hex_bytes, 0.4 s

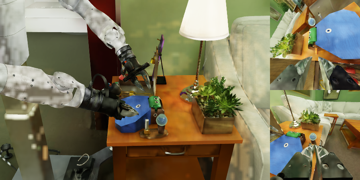R -2 551 805, 84 48 26, 29 1 -96, 7. L 54 587 1082, 51 65 -56, -80 61 -3, 20. Camera 681, 0 49 87, 100 0 0

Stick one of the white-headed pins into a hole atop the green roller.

77F8FE6FD8777987DAEFE80C7F47C1800800800D28
